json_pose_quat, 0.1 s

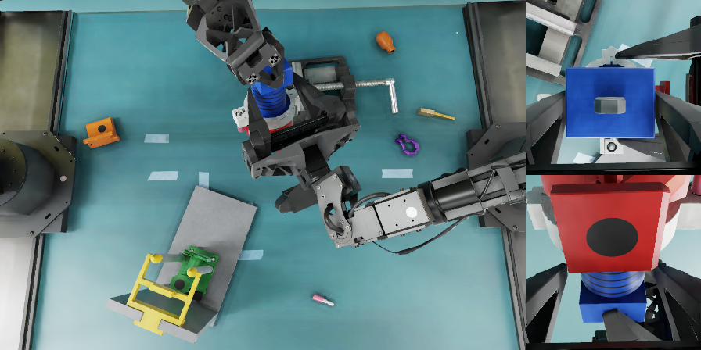R 82 -7 226, 91 40 -9, -39 91 12, 61. L 105 3 248, -11 -49 -87, -84 -41 34, 58. Camera -142 2 673, 23 2 -97, -1 -100 -2
{"right": {"position": [0.082, -0.007, 0.226], "rotation": [0.651, -0.106, 0.730, 0.179], "gripper": 0.061}, "left": {"position": [0.105, 0.003, 0.248], "rotation": [0.249, 0.837, -0.482, 0.074], "gripper": 0.058}}

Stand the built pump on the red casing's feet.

{"right": {"position": [0.069, -0.012, 0.226], "rotation": [0.650, -0.112, 0.730, 0.179], "gripper": 0.062}, "left": {"position": [0.105, 0.003, 0.251], "rotation": [0.251, 0.836, -0.482, 0.077], "gripper": 0.046}}
